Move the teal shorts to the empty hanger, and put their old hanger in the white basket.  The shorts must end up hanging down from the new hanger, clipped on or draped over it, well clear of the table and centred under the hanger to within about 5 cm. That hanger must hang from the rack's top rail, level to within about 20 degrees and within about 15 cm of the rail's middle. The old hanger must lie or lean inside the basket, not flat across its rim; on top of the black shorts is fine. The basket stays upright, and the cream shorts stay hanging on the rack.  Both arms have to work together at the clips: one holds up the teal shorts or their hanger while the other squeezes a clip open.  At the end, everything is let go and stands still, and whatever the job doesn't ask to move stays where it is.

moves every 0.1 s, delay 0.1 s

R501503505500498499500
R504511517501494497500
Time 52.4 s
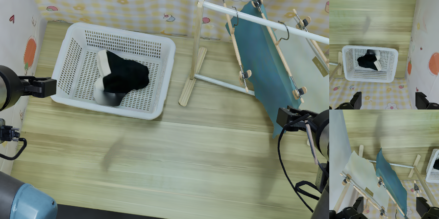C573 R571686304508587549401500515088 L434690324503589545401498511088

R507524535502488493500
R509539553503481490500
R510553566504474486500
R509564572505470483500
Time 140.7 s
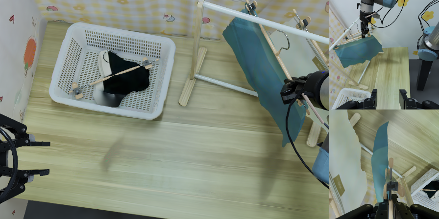C573 R573720332480588543409500459009 L453667281565575515500519402039

hold
hold
hold
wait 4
R497499505499500503492
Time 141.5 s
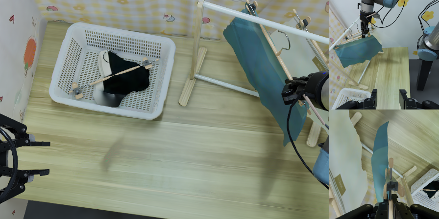C573 R573720332480588544409500459009 L453667281565575515500519402039

R494498510498499506492
R491497515497499508492
R490498519497499507492
R489500521498499505492
R489501521498499503492
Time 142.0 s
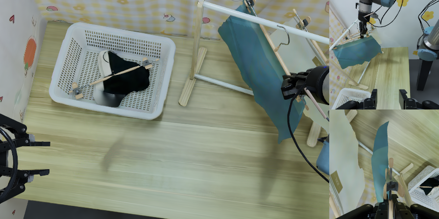C573 R571720335476587543409495458009 L453667281565575515500519402039

R490506520
R491510518
R492514517
R493517516
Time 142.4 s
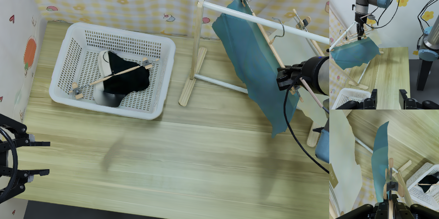C573 R569721340474587541410493458009 L453667281565575515500519402039

R493519515
R493520514
R495516510
R496512507
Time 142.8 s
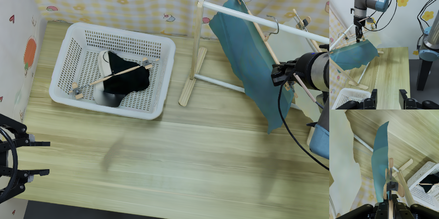C573 R567725343474587542410493458009 L453667281565575515500519402039

R498507504
R499504502
R499503501500500500532
R500502500500500500532
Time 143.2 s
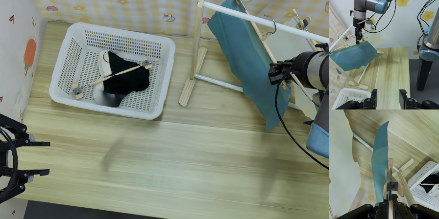C573 R567727345474587542410493458009 L453667281565575515500519402039

R500502500500500500532
R500501500500500500532
R502495497500500500523
R503490495500500500508
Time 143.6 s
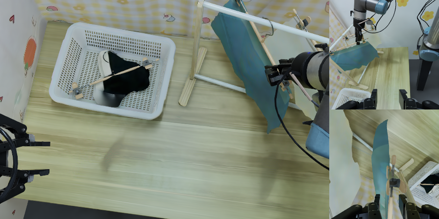C573 R567727345474587542410493458038 L453667281565575515500519402039

R505484492
R506479491
R507477491
R507476490
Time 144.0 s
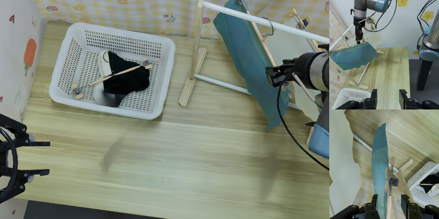C573 R568725343474587541410492458043 L453667281565575515500519402039

R507477491
R507477490500500500522
R507477490500500500522
R507477490500500500522
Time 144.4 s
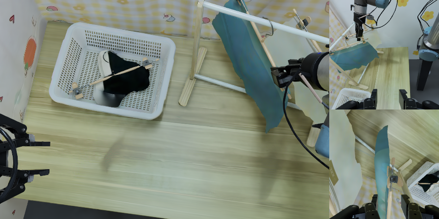C573 R569720341473587541410492458043 L453667281565575515500519402039

R507476490500500500522
R505480491501500500508
R505480491501500500522
R506479491501500500522
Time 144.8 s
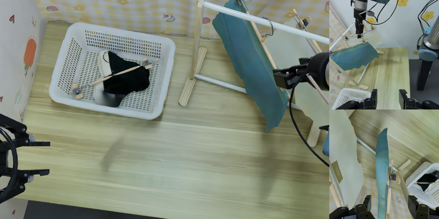C573 R571715339473587541410492458065 L453667281565575515500519402039

R506478490500500500522
R505481492500500500522
R504486494500500500508
R502491497
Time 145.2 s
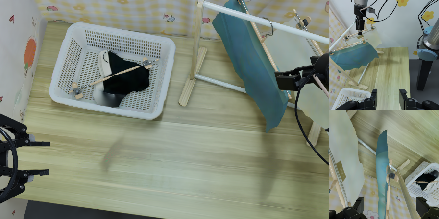C573 R572711337473587541410492458087 L453667281565575515500519402039

R501494498
R501496499
R500497499
R500498499
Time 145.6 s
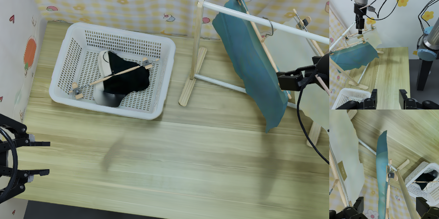C573 R572709336473587541410492458087 L453667281565575515500519402039

R500498500
hold
hold
hold
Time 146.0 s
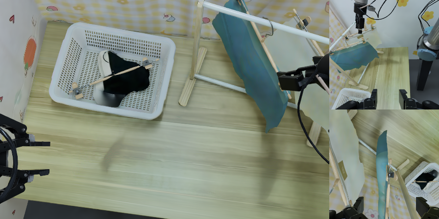C573 R572709336473587541410492458087 L453667281565575515500519402039

hold
hold
hold
hold
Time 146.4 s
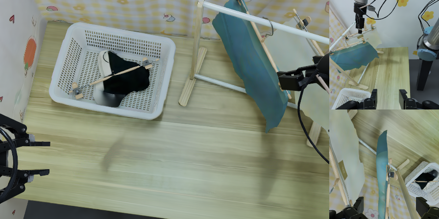C573 R572708336473587542410493458087 L453667281565575515500519402039

hold
hold
hold
hold
